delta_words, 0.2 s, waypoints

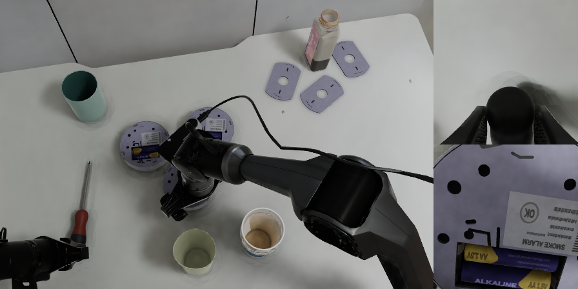R -36 916 287, -2 100 2, 73 0 68, 97. L -268 912 173, 38 89 26, -92 38 4, 29. Camera 941, 0 92 39, 100 0 0

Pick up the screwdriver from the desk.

R left 4 near 2 cw 7 close 13 L right 1 up 20 away 2 tipaway 1 cw 1 close 20
